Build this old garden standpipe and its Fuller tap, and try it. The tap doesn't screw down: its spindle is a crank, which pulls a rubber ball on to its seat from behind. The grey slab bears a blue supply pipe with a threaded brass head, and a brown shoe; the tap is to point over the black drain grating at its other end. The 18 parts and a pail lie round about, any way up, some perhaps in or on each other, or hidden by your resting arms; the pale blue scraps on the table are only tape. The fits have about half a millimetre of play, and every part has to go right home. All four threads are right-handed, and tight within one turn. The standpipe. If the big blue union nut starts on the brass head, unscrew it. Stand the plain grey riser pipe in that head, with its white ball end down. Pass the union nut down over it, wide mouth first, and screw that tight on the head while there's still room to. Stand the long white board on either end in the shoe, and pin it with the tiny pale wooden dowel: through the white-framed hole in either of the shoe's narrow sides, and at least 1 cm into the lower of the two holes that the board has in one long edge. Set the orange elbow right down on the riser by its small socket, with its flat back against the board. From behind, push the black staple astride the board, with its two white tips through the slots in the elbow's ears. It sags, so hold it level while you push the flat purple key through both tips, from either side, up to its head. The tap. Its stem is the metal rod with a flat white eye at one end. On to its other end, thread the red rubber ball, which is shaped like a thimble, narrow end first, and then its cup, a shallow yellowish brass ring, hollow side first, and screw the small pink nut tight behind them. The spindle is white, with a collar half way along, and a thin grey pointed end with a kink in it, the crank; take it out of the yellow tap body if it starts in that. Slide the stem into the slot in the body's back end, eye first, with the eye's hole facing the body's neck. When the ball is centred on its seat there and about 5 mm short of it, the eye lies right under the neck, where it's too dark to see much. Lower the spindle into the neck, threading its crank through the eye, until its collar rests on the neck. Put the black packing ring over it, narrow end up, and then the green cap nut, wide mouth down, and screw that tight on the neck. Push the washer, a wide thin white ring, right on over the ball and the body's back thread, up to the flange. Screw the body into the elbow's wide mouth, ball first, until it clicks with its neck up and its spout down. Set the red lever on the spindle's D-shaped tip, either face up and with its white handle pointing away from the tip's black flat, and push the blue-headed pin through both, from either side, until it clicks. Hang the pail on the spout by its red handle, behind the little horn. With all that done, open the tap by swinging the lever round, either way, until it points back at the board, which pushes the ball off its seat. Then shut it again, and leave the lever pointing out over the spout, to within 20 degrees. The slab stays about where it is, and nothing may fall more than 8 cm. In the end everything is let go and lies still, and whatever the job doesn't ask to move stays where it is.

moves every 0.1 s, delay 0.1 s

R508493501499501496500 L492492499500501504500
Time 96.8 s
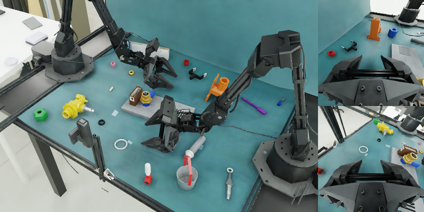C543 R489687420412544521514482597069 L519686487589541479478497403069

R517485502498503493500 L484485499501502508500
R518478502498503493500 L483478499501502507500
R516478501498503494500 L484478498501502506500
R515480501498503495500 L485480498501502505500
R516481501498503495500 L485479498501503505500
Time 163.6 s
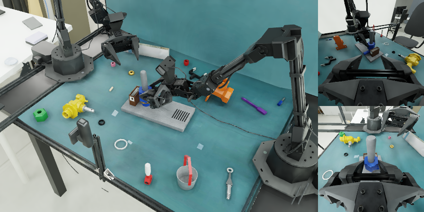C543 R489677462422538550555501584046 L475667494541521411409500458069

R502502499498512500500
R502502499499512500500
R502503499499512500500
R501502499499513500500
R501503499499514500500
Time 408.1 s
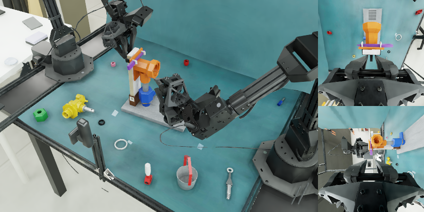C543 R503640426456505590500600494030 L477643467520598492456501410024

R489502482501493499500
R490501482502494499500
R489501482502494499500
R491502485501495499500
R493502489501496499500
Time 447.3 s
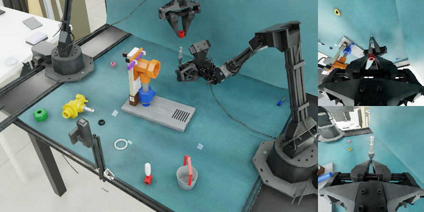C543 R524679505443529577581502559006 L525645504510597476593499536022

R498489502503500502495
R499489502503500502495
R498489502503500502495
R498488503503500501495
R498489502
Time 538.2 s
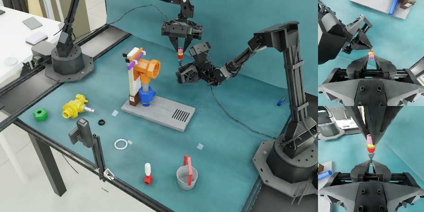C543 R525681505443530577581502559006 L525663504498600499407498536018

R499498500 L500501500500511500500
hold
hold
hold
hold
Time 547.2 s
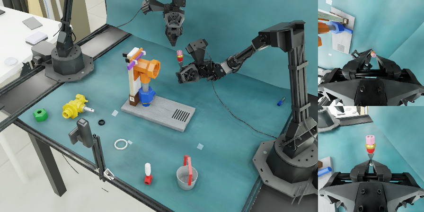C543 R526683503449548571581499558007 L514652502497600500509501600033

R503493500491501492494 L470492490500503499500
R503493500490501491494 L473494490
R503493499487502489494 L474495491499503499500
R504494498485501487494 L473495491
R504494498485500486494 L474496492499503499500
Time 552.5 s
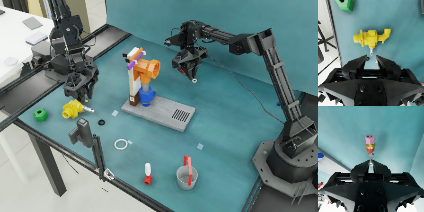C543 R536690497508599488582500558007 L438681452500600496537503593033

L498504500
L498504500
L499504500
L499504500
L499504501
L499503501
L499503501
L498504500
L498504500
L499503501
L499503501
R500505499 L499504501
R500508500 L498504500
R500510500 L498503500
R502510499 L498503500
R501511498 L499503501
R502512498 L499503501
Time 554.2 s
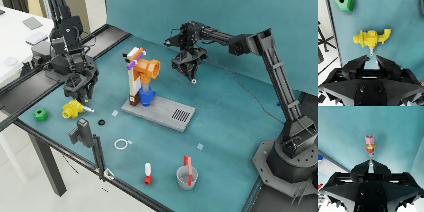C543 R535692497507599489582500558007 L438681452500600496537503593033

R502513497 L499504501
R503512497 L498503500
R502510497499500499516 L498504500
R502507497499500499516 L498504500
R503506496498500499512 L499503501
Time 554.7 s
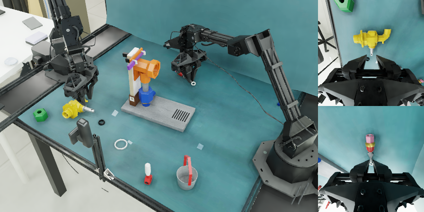C543 R535694498507599489582500558020 L438681452500600496537503593033

R503506496 L499503501
R503506496 L499503501
R502505496 L498504500
R502504497 L498504500
R502504497 L499503500
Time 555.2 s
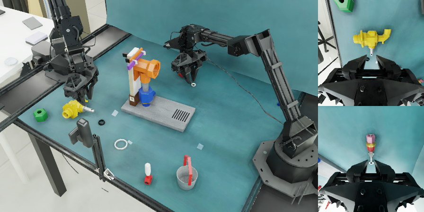C543 R535694498508599489582500558021 L438681452500600497537503593033

R501504497 L499502500
R501504497 L499502500
R501504497 L499502500
R502504498 L499502500
R502504498 L499502500
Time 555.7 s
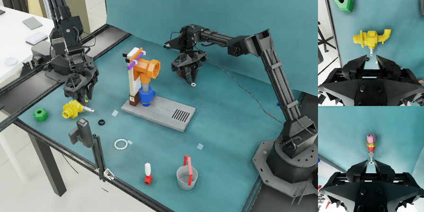C543 R535695497508599489582500558021 L437681452500600497537503593033

R502504498 L499502500
R501504497
R501504497
R501502498
R502502498
R502502499
R501503498
R501502499
R501502499
R501502499
R501502499
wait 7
L500509501
L500516500
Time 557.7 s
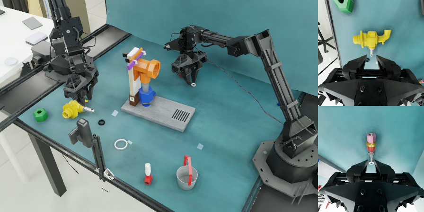C543 R535695497508599488582500558021 L437682452499600497537503593033

L500517500
L499515501
L499513501
L499512501
L499511502
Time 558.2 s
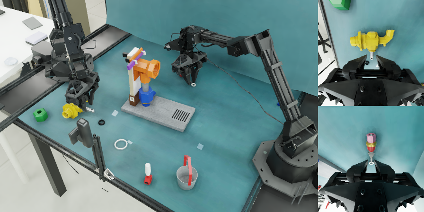C543 R535695497508599488582500557021 L437689451499600497537503593033

L499510502
L499509501
L500509501
L499508501
L499505501
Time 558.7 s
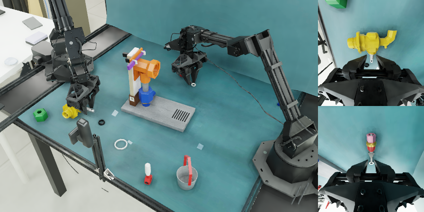C543 R535695497508599488582500557021 L437692451499600497537503593033

L499502501
hold
L499501502
L499501502
L499501502
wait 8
L500500499500501500467
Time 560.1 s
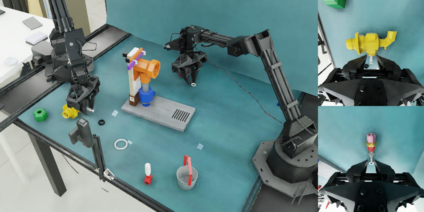C543 R535695497508599488582500557021 L437693452499600497537503593033

L500500499500501500467
L500500500500501500481
L501500500500500500488
L500500500500500500488
L500500500500500500488
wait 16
L504500498
L508500497
L512499495
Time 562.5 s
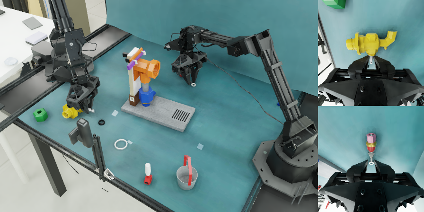C543 R535695497508599488582500557021 L437693452499600498538502592013

L515499494
L517499493
L517499493
L519498493
L519498492
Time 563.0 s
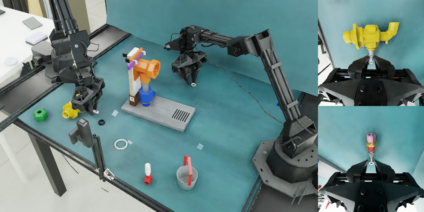C543 R535696497508599488582500557021 L443693450499600498538502592013

L515497494
L513497495
L513497494
L513498494
L512498495
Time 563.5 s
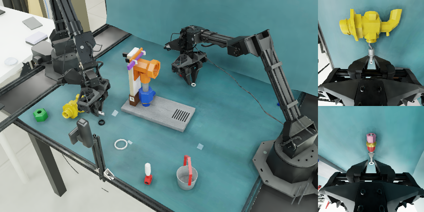C543 R535696497508599488582500557021 L447693448499600498538502592013

L511497495
L511497495
L512497495
L510497496
L507497497
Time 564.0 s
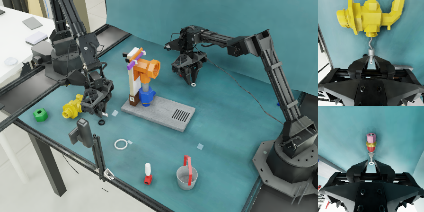C543 R535696497508599488582500557021 L451693446499600498538502592013

L505497498
L504497498
L503498499
L503498498
L503498498
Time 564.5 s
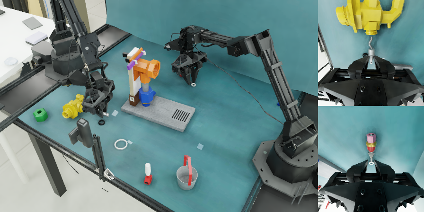C543 R535696497508599488582500557021 L451693446499600498538502593013

L502499499
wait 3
R500491500 L501492500
R500483500 L502483500
R502473498501500501507 L504479507499497500490
R504464498502500501507 L506477514499494499490
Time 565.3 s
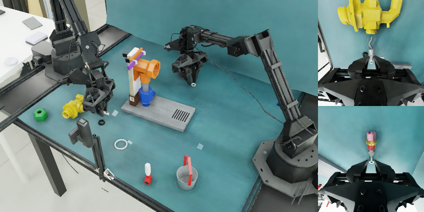C543 R536694496509598485582501557023 L452690447498600499537502593013

R510458495503500501520 L509483525499490499490
R516460491502500501517 L510489536499487499490
R515469493501500501509 L508494532500488500490
R517471492501500501515 L506497526500490500490
R518470489501500500515 L503498523500492500490
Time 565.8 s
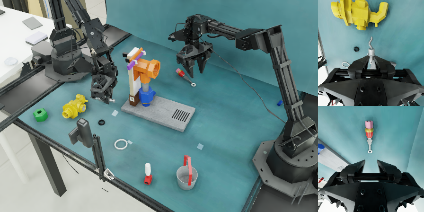C543 R540682493508599487582501558046 L456685457499600498524502597013

R516472490501500500515 L504499525500491500490
R512476492501500501508 L506499528499490500490
R507485495 L506499529499489500490
R504490498 L506499529500489499490
R501494499 L505500527500491499490
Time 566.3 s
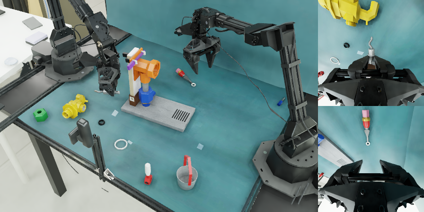C543 R545674490508599487582501557063 L460685469500600497508503600013

R501495499 L504500525500491500490
R501495499 L505500525500491500490
R501495499 L504500525500491500490
R501495499 L504501528500491500490
R501495499 L505501529500491500490
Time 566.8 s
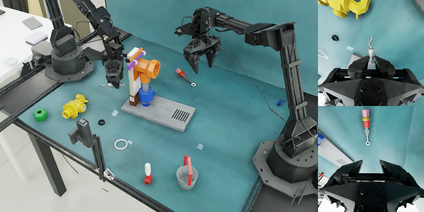C543 R545674490508599487582501557063 L463685480500600497495503600013

R501495499 L505501529500490500490
R500496500 L505501527500490500490
L504501525500491500490
L503501524500492500490
L503501525500492500490
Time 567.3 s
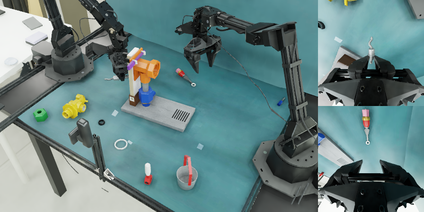C543 R546673490508599487582501557063 L467685491501600497480503598013

L504501526500491500490
L505502530500489501490
L505502532500488501490
L506503536500487501490
L505505535501488501490
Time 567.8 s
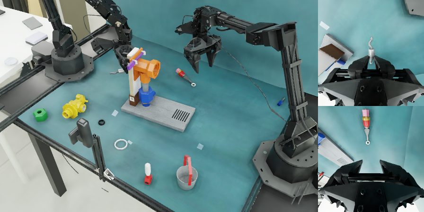C543 R546673490508599487582501557063 L471685504502600497465503593013

L504505529501489501490
L502509519500493501490
L501512512500496501490
L500516506
L497517503
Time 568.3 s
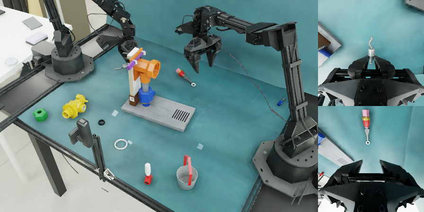C543 R546673490507599488582501557063 L474688513503600498455503589013

L495516501
L495514501
L495513500
L495512500
L494513500
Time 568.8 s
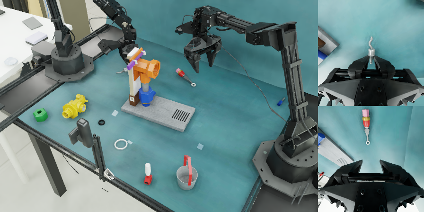C543 R546673490507599488582501557063 L474692513503600498455503589013

L494511500
L494508500
L494506500
L493505500
L494504500
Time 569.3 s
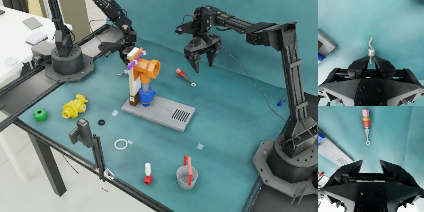C543 R546673490507599488582501557063 L474694513503600498454503589013

L494504500
L494504500
L494504500
L494504500
L494504500
L496503500
L498502500
hold
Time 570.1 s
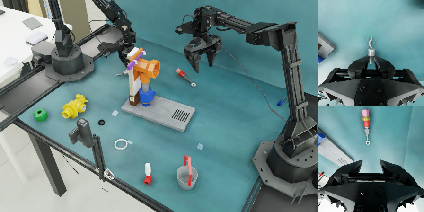C543 R546673490507599488582501557063 L473695513502600498454503589013

L499501500500500500526
L499501500500500500526
L499500500500501500520
hold
hold
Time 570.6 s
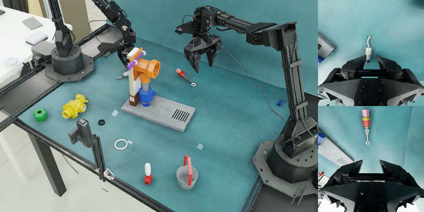C543 R546673490507599488582501557063 L473695513502600498455503589037

hold
hold
hold
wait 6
L500491500
L500482500
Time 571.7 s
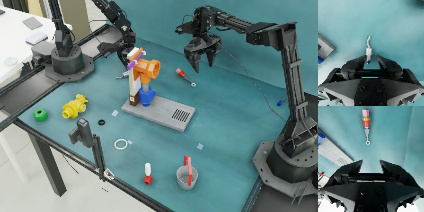C543 R546673490507599488582501557063 L472695513501600498455502589037

L500477498500499500500
L502476496500498499500
L495478486501494498509
L487480475502491498509
L487485476501494498505
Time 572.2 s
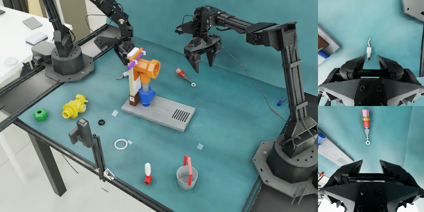C543 R546673490507599488582501557063 L470687511501600498449502586043

L485491478501495499500
L485495479501493499500
L484496478501494500505
L485497479501495500505
L487497482501495499505
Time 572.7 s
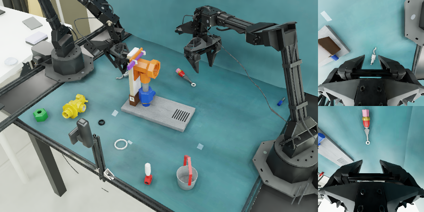C543 R546673490507599488582501557063 L462683500502600500440501580049

L488497483501496499500
L489497483501496500500
L488497483501495500500
L488497482501495500500
L488497481501496499500
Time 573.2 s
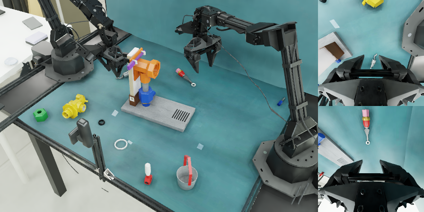C543 R546673490507599488582501557063 L457682493502600501433501574052

L487497481501496499507
L487497481501495499507
L487497481501495499506
L487497481501495500500
L488496481501495499500
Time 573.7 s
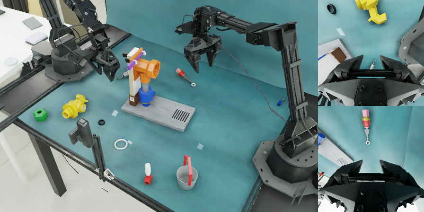C543 R546673490507599488582501557063 L449681485502600503426499567061

L490495480500496499500
L491495479500496499500
L492495479500496499500
L492495479500495499506
L491495478500495499506
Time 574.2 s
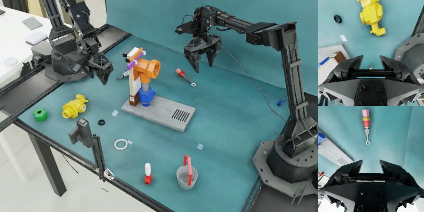C543 R546673490507599488582501557063 L444680479502600504421499561062

L490496478500495499505
L489495477500495498500
L489495476500495499500
L489495476500495499500
L490496477500495499500
